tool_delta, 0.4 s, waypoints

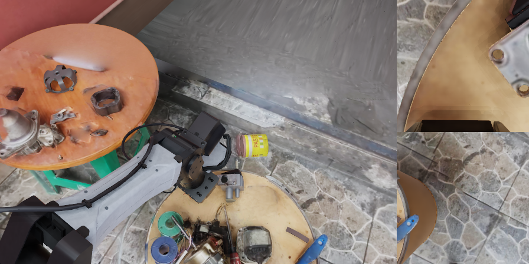R 374 412 180, 0 90 45, 100 0 1, 98. L -2 675 299, 14 97 20, 76 2 -65, 39. Camera 705, 0 83 55, 100 0 0

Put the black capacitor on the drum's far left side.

R500500500 L498502505498499500461
